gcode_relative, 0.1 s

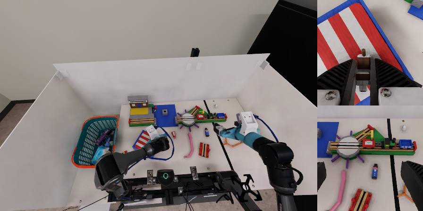R 207 -281 325, 77 2 -64, 3 -100 0, 93. L 249 110 84, 44 24 -86, 45 -89 -1, 15. Camera -68 77 866, 62 -3 -79, -7 -100 -1

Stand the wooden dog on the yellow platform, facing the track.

T2 G91 G1 X0.0 Y-0.4 Z2.0 A0.0 B0.0 C0.0 S1.8
